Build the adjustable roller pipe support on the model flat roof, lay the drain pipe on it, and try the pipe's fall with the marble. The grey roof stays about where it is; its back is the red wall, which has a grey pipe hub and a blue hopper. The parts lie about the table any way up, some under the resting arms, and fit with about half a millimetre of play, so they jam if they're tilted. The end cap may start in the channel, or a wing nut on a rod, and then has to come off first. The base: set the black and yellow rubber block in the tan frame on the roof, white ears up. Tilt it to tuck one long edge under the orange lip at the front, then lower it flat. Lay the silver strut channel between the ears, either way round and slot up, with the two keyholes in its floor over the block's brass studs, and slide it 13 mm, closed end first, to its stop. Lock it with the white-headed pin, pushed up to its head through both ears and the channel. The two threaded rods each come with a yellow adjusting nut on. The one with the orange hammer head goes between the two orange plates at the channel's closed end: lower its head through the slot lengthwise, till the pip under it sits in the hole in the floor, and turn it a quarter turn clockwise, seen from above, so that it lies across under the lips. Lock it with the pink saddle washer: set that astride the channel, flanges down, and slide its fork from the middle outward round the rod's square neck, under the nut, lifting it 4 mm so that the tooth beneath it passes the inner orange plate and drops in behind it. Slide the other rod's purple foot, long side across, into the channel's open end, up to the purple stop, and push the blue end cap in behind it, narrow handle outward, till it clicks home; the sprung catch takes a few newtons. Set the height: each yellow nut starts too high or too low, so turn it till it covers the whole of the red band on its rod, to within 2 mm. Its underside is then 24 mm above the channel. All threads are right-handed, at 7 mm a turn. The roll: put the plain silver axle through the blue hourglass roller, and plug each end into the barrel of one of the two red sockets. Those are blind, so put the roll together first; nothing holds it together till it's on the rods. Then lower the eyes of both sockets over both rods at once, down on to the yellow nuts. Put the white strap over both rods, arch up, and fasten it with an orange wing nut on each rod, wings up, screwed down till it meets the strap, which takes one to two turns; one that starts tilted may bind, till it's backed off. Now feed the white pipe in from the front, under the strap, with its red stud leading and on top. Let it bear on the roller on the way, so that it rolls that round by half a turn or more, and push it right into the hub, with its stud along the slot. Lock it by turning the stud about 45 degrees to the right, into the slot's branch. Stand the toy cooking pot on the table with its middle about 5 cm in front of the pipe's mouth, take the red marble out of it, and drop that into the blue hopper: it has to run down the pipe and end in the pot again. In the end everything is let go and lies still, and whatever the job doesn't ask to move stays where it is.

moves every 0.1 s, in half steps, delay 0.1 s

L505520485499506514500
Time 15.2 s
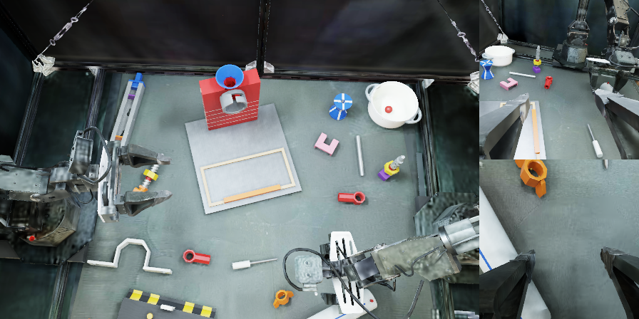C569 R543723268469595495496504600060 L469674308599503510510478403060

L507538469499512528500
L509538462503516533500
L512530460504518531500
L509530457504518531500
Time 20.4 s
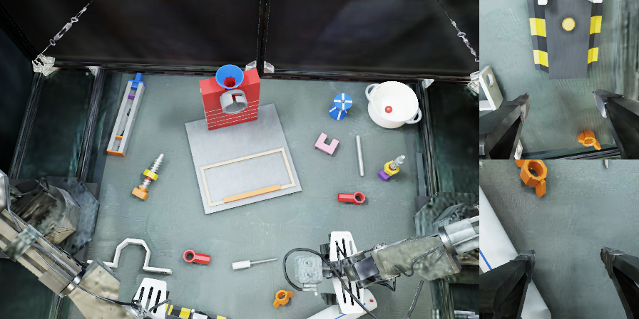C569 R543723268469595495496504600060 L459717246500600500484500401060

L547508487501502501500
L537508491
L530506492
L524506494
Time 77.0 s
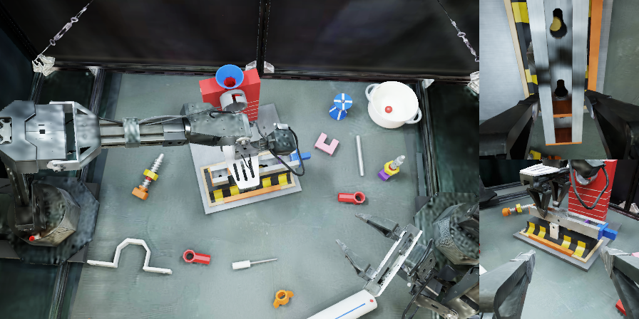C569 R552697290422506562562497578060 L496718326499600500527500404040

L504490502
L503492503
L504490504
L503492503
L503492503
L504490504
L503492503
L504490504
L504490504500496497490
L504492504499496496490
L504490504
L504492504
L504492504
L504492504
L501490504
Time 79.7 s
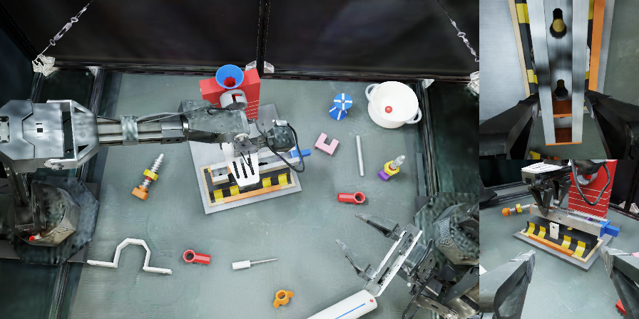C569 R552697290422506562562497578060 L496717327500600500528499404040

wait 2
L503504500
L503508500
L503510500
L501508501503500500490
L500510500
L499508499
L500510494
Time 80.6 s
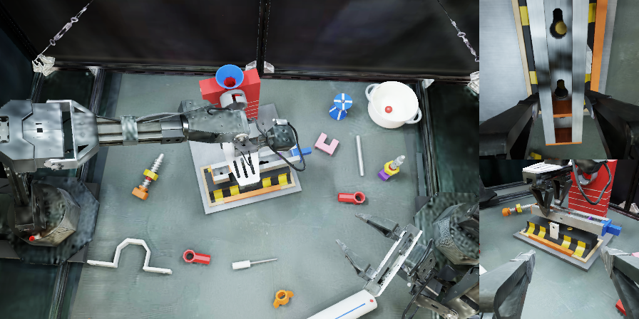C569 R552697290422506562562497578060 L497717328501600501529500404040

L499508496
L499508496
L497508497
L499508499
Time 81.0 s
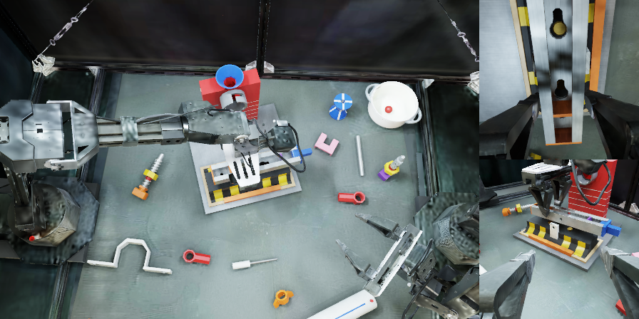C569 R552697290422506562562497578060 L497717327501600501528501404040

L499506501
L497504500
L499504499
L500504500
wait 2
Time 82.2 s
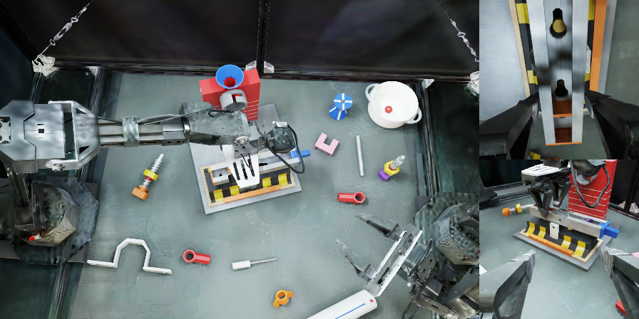C569 R552697290422506562562497578060 L496718327500600501529501404040

L504488502
L506488503
L507488505
L508488503
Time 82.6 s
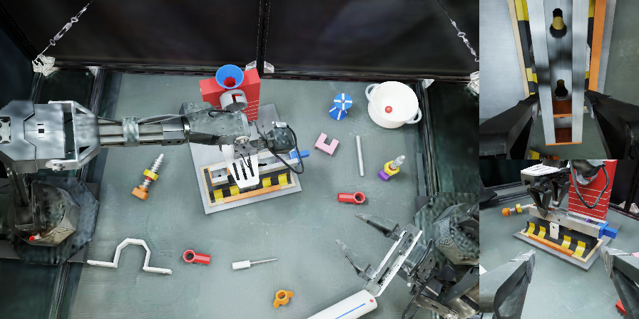C569 R552697290422506562562497578060 L496718327499600500529500404040

L505492506
L506492503
L501494501
L501496501
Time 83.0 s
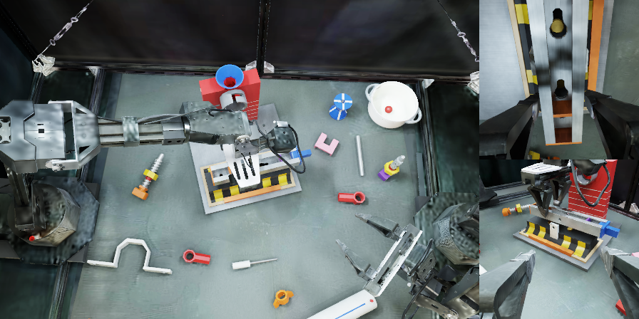C569 R552697290422506562562497578060 L497717327500600500528500404040

L501494501
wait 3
L496504501
L496508501501498501490
L493512501
L494510500
L496510498
L497510500500500500490
L497510500
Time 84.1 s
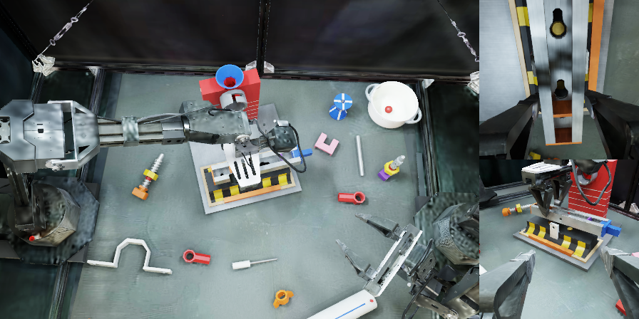C569 R552697290422506562562497578060 L497717327501600501528500404040

L496510498
L494510500
L494510500
L493510498
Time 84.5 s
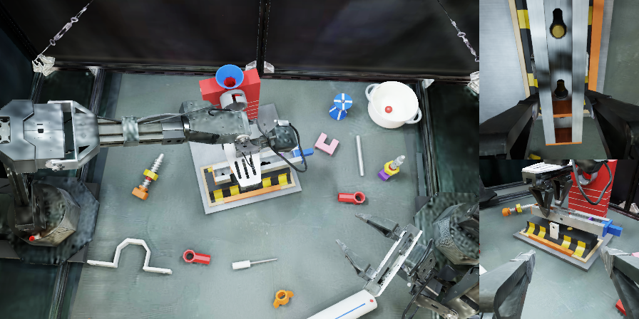C569 R552697290422506562562497578060 L498717327502600501528500404040

L494508500
L497506500
hold
hold
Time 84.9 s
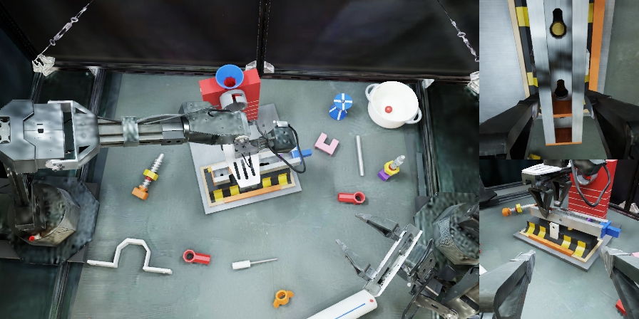C569 R552697290422506562562497578060 L497718327501600500528500404040

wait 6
L500496500
L501490501
L501490501
L501492501
L503492500
L504492502
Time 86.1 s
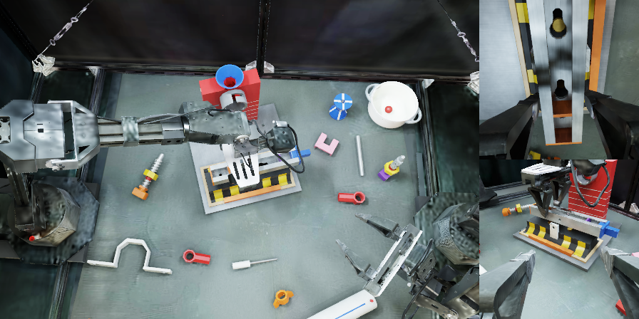C569 R552697290422506562562497578060 L496717327500600500528500404040

L503492500
L503494500
L503494500
L503494500
L503494500
L503494500
L503494500
L503494500
L503494500
L503494500
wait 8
L497504500500498503490
L494508497
L494512500
L494514500
L499512499
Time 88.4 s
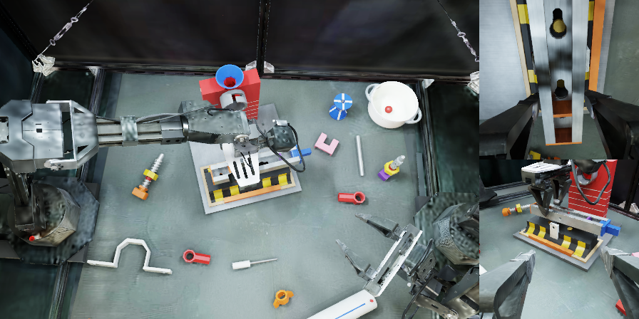C569 R552697290422506562562497578060 L497717327501600501529500404040

L500510497500502503490
L499510496
L496512496
L496512498
L496514498
L496512498
L497512500499500501490
L497512500
L497510500
L496510498
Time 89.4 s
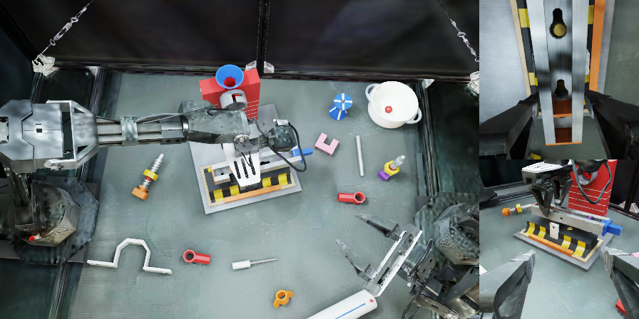C569 R552697290422506562562497578060 L497717327502600501528500404040

L496510498
L496510498
L496506498
L497504500
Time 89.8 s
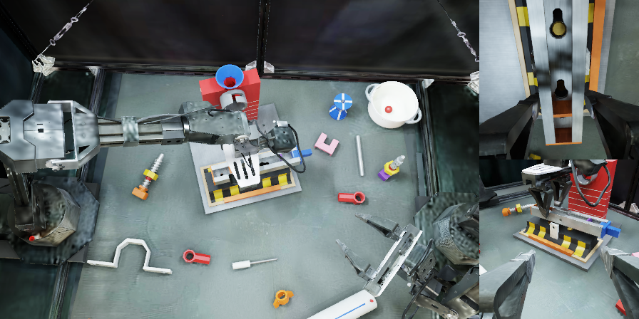C569 R552697290422506562562497578060 L497718327501600500528500404040

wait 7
L501494501
L501490499
L501488501
L503490500
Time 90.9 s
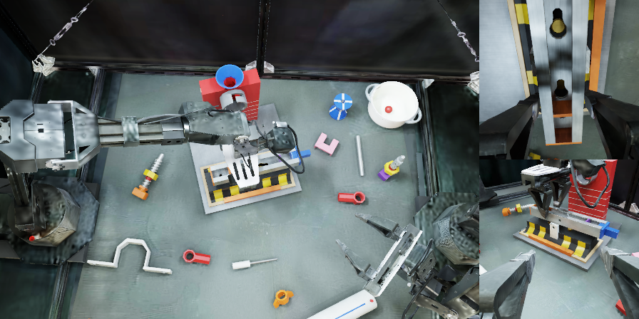C569 R552697290422506562562497578060 L496718327500600500528500404040

L504490502
L504490502
L504490502
L504490502
L504490502
L504492499
L504490502
L503492500
L501494501
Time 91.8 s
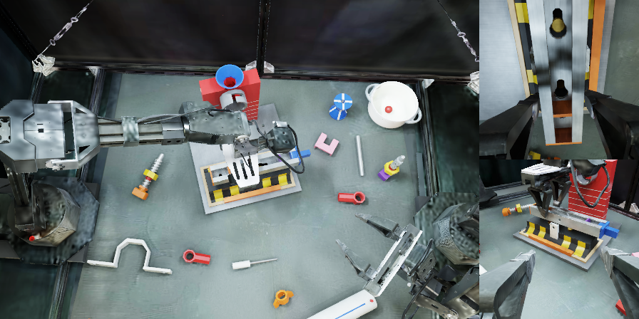C569 R552697290422506562562497578060 L496718327500600500528500404040

L500496500
L501496499
hold
hold
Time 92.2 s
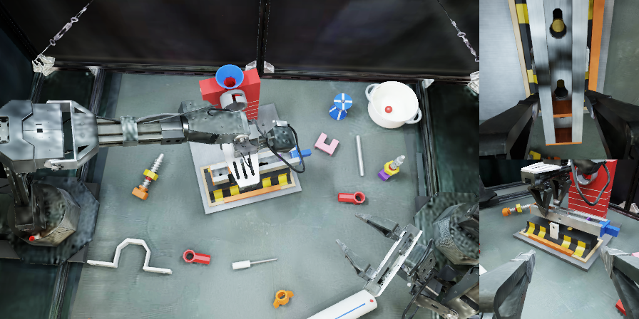C569 R552697290422506562562497578060 L496717327500600500528500404040

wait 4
L497504500500498503490
L496510498
L496512498
L496514501
L499512499
L501512499
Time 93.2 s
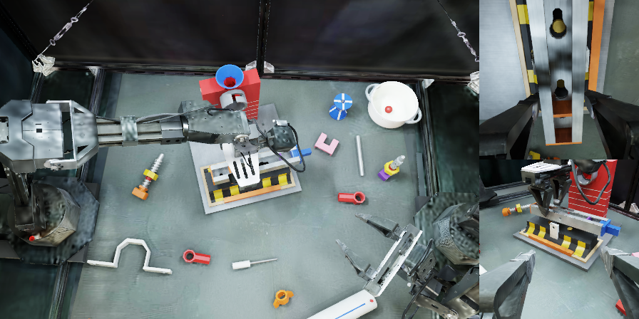C569 R552697290422506562562497578060 L497717327501600500529500404040

L500512497
L497514497
L496514498
L496516498
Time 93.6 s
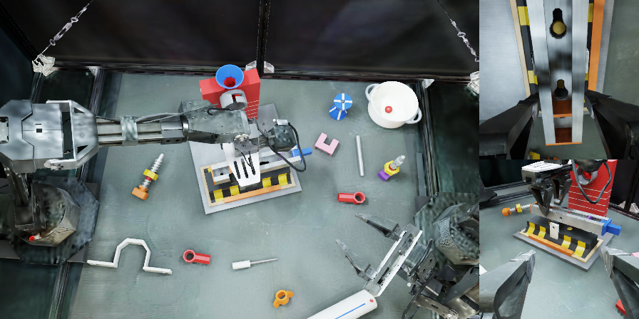C569 R552697290422506562562497578060 L497716327501600501529500404040

L497514500
L499514499500500503490
L499510499
L499506499
L499506499
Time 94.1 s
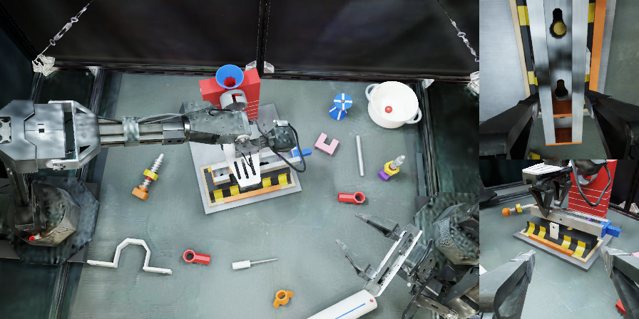C569 R552697290422506562562497578060 L497718327501600501529500404040

L499506499
L497506497
L496504498
hold
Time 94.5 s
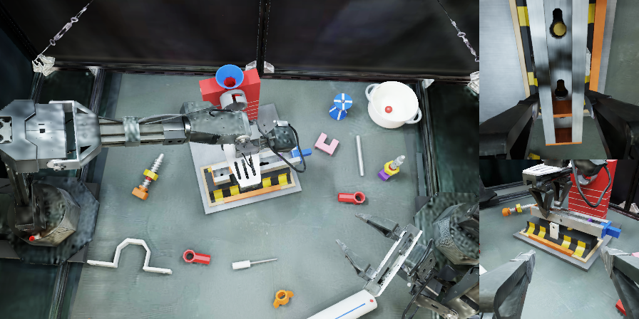C569 R552697290422506562562497578060 L497718327500600501529500404040

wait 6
L501494501
L501488501499500499490
L500488500
L500488503
L500490503
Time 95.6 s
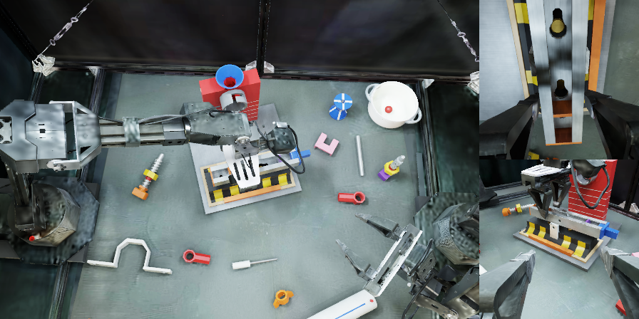C569 R552697290422506562562497578060 L496718326499600500529500404040

L501488501
L503488500
L503488500
L501488501
L503488500
L503488500
L501492501
L501496501
L501496501
